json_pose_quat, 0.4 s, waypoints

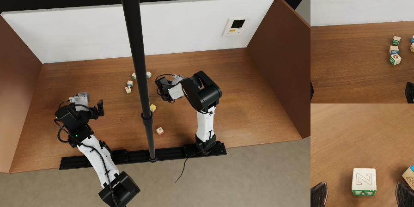R 398 -183 60, 68 -54 -50, -63 -78 -1, 69. L 236 294 210, 94 -9 -34, -10 -100 -1, 100. Camera -196 8 865, 51 -3 -86, -9 -100 -1
{"right": {"position": [0.398, -0.183, 0.060], "rotation": [0.162, 0.815, -0.290, 0.475], "gripper": 0.069}, "left": {"position": [0.236, 0.294, 0.210], "rotation": [0.025, 0.816, -0.041, 0.576], "gripper": 0.100}}

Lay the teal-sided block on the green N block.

{"right": {"position": [0.415, -0.201, 0.021], "rotation": [0.172, 0.814, -0.296, 0.470], "gripper": 0.070}, "left": {"position": [0.211, 0.228, 0.191], "rotation": [0.077, 0.827, -0.157, 0.534], "gripper": 0.091}}
